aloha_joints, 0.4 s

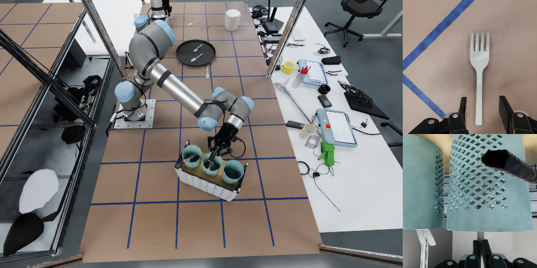R joints 57 -59 85 -105 -162 -79, 482 -832 293, -57 -77 -29, 80 -59 -1, 7. L joints -2 -106 -121 -43 90 40, 150 854 50, 0 0 -100, 74 -67 0, 40. Camera 427 -1104 1022, 2 48 -88, 100 -4 0
[-0.037, -1.846, -2.108, -0.752, 1.564, 0.695, 0.46, 1.000, -1.033, 1.479, -1.827, -2.833, -1.374, 0.08]

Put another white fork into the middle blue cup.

[-0.037, -1.846, -2.108, -0.752, 1.564, 0.695, 0.45, 0.999, -1.047, 1.465, -1.822, -2.799, -1.394, 0.46]
